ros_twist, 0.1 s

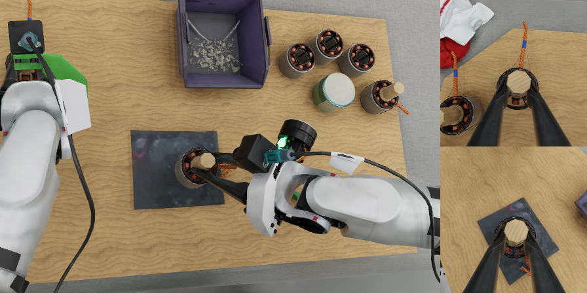R 261 6 109, 42 67 -61, 85 -53 0, 18. L 389 200 94, 78 5 -62, 7 -100 0, 18. Camera 161 202 712, 18 -33 -93, -10 -94 32

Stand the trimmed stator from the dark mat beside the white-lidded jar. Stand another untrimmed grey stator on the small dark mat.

right_twist: {linear: {x: 0.035, y: 0.009, z: 0.044}, angular: {x: 0.18, y: -0.01, z: -0.04}}
right_gripper: {position: 0.006}
left_twist: {linear: {x: 0.000, y: 0.000, z: 0.000}, angular: {x: 0.00, y: 0.00, z: 0.00}}
left_gripper: {position: 0.009}
